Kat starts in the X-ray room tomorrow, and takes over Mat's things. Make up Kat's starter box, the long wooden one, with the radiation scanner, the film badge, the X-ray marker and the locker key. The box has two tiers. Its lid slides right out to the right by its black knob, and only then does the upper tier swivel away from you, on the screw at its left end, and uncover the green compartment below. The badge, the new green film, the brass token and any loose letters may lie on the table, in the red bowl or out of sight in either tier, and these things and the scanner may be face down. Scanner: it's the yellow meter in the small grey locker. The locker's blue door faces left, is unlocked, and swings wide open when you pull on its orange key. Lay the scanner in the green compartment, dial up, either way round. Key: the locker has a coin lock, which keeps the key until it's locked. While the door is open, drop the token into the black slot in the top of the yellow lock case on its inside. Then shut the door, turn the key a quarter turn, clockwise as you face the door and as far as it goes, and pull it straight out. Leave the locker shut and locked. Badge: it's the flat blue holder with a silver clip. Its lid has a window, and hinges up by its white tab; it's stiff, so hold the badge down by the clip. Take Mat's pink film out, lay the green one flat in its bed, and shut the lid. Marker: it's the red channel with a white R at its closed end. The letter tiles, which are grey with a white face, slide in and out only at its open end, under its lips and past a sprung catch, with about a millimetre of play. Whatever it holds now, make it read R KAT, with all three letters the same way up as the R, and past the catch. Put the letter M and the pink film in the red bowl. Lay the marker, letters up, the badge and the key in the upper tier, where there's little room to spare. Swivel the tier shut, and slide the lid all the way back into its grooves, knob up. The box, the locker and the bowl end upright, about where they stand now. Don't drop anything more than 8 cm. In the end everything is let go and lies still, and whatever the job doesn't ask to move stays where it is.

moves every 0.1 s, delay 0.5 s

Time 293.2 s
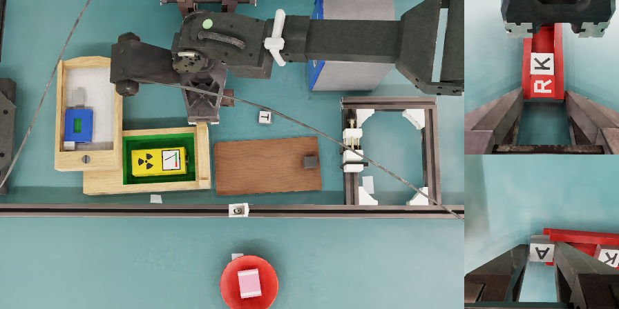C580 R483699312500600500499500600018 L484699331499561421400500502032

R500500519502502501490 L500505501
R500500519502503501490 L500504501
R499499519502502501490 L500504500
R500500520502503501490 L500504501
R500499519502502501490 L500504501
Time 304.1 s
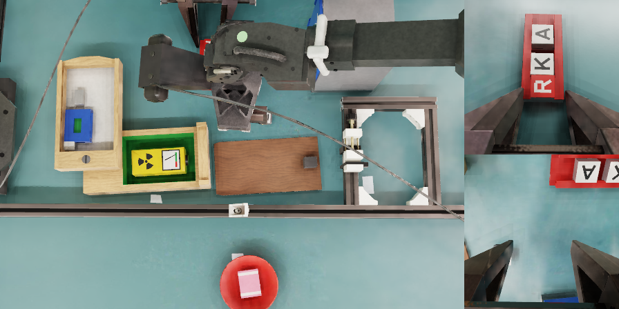C580 R499689308506600507507493599049 L484699331499561421400500502032

R510504490498501497500 L500504500
R510504489498501498500 L500504501
R511504489498501498500 L499505501
R510504489498501497500 L499505501
R508504490 L500504501
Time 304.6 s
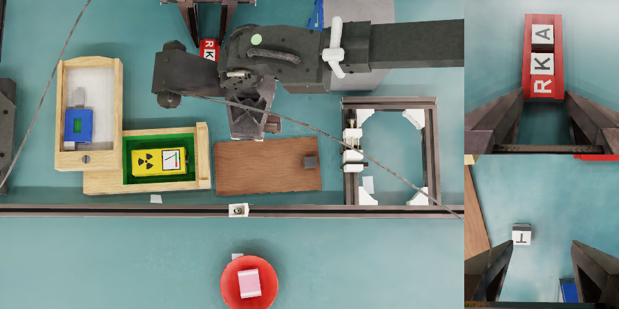C580 R503689304508600503508497600049 L484699331499561421400500502032

R507506492 L500504500
R506506493 L500504501
R505505494 L499505501
R506505494 L500504501
R504504495 L499505501
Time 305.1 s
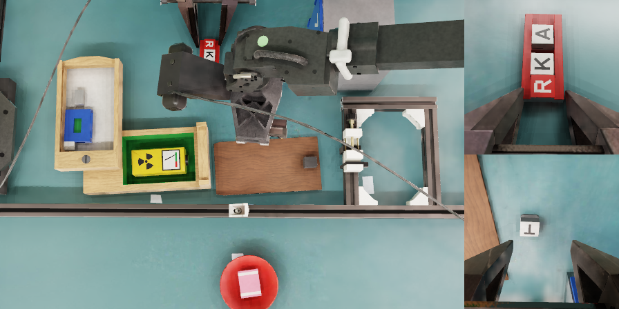C580 R505688302509600501509498600049 L484699331499561421400500502032

R502503497 L499505501
R502503499 L500504501
R501502500 L500504500
L500504501
L500504501
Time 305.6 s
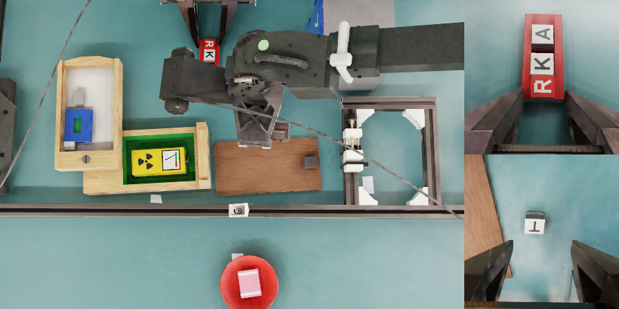C580 R506689300511599500509499600049 L484699331499561421400500502032

L500504501
R499509500500499500483 L499504501
R498515499500499500483 L500504500
R498517499500499500490 L500504500
R500518498 L500504501
R501517498 L499505501
R502517499 L500504501
